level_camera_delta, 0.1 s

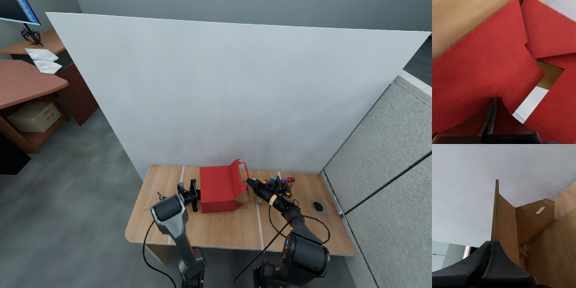R 182 730 454, -61 22 76, 39 92 4, 2. L -36 856 465, 74 40 54, -9 -74 67, 0. Camera 924, 2 72 69, 100 -3 0

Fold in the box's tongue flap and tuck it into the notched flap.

R500500500500500500498 L502505498499501500500
